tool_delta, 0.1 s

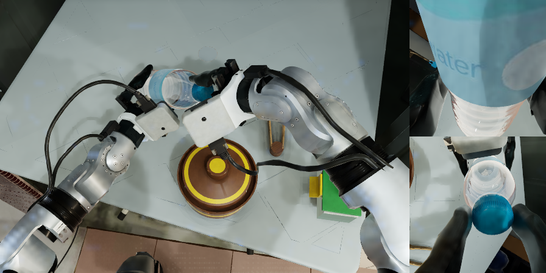R 0 465 301, -58 66 48, -44 -74 50, 32. L -79 560 373, 43 12 89, 56 74 -37, 62. Camera 681, 0 90 44, 100 0 0

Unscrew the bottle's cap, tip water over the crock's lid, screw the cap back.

R499500507500499500468 L500500500500500500459
